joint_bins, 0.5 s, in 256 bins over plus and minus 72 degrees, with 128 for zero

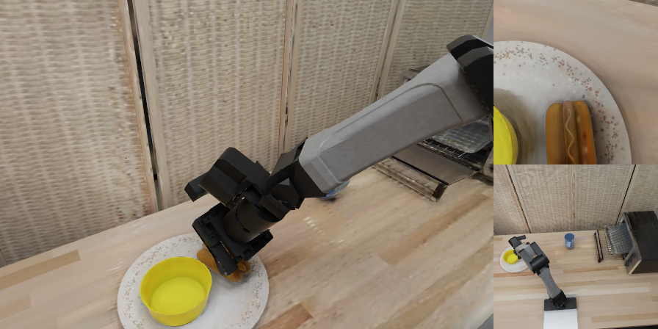R joints 38 113 70 -15 16 19, 364 245 31, 58 10 -81, 24 -97 5, 54. Camera -2 468 497, 71 -48 -52, -55 -84 2

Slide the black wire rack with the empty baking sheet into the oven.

122 106 136 100 126 125 184
